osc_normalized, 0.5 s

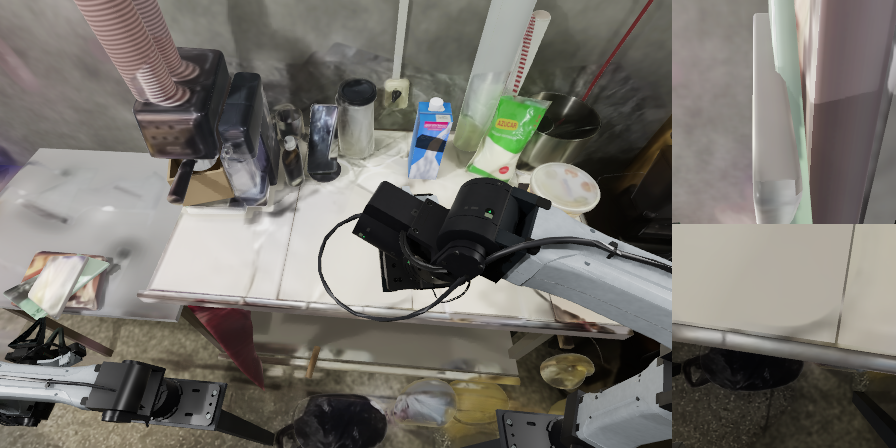R 191 -73 385, 41 7 -91, 16 -99 -1, 63. L 146 778 41, 98 19 -4, -4 -1 -100, 62. Camera -77 -1 868, 58 9 -81, 9 -99 -4

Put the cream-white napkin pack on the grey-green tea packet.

[0.000, 0.000, 0.000, 0.000, 0.000, 0.000, -0.27, -0.074, -0.054, 0.372, -0.309, 0.054, 0.153, -0.27]
